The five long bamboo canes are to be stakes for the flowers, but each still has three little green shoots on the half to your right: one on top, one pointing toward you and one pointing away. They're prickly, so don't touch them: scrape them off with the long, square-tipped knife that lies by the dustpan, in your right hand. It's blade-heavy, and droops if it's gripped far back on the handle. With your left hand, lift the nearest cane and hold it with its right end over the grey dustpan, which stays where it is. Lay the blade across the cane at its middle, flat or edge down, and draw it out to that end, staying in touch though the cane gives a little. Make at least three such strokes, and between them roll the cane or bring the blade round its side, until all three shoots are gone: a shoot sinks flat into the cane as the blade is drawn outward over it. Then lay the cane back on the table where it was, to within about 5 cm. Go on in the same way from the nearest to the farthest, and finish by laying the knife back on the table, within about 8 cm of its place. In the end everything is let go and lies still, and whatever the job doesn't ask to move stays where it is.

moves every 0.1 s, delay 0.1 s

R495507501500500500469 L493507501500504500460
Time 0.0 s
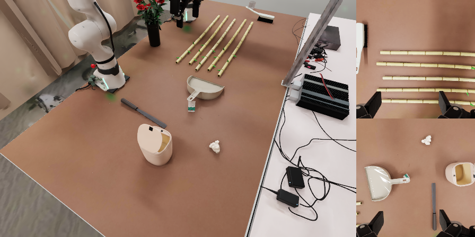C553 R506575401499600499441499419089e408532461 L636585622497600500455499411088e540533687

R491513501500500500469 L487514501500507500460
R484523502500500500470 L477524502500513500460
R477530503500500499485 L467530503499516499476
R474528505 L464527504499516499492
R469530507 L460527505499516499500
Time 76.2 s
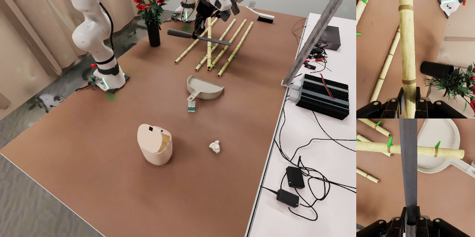C553 R517617464470595513501514401017e421536466 L546634560422562509437422501021e554552656

R515501553508498507490 L503507507500501495490
R514502545508499506490 L502505507500500496490
R514502546508499506490 L501502505
R514501548508498507490 L501500503
R514500553509498507490
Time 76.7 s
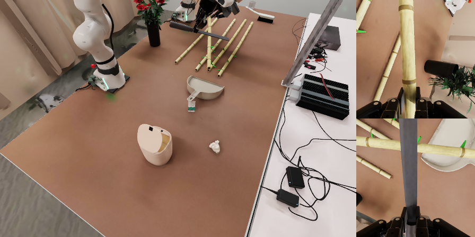C553 R519616478463592516502518402017e428539468 L546636562425566509434425501021e553550657

R514501546508498506490
R514502548508498506490
R513501550508499507490 L500501499
R513500555509499508490
R512501546508499507490
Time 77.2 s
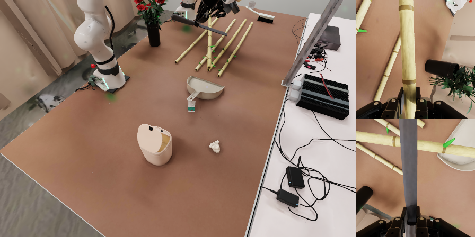C553 R520615494456588518504522402017e435543470 L547636562425566509434425501021e553550658

R513502547508498507490
R512503549508498507490
R512502555508499507490
R511503546507499506490
R509505548507500505490
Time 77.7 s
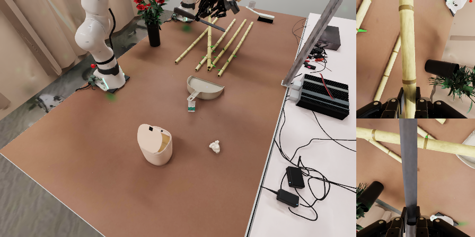C553 R522615508450585519505525403017e443548472 L547636562425566509434425501021e553550658

R507507550507500504490
R505507550507500503490
R503508550506500503490
R504508547506501502490
R505508544506501502490
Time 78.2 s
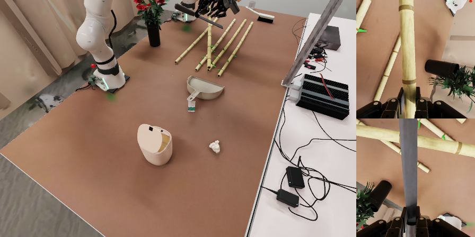C553 R522616522448583519505526404017e447552476 L547636562425566509434425501021e553550658

R505508539506502501490
R506508533506502501490
R506507529506502501490
R505506526506502502490
R505506525506502502490
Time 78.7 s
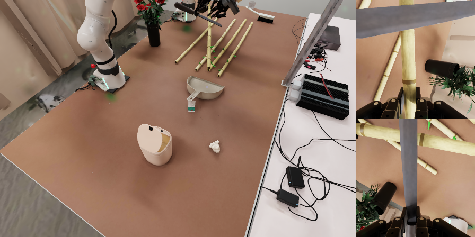C553 R521618530448583519505526404017e448553479 L546636562425566509434425501021e553550657

R505506525506501502490
R506506525506501502490
R506506526506501502490
R506506523506502501490
R505505520506502501490
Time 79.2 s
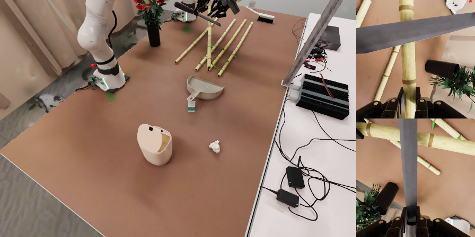C553 R521619534448583519506526404017e449554480 L547636562425566509434425501021e553550657

R505504517506502502490
R504503516506502502490
R504503515506502502490
R504503515506502502490
R504504512504501501490
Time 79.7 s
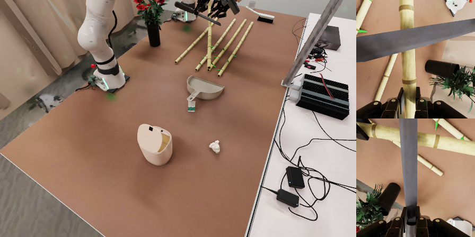C553 R522619536448582522505528404017e449555480 L547636562425566509434425501021e553550657

R504503508503501501490
R503502504
R501499502
R500498500
R499498499
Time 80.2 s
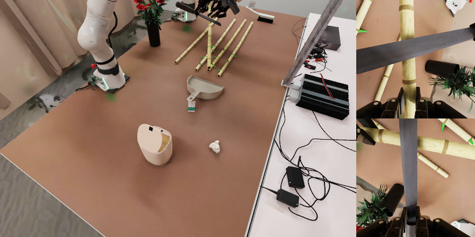C553 R523620538447581525504531405017e451557481 L547636562425566509434425501021e553550657

R499498498
R498499498
R498499498
R498500498
R498500499
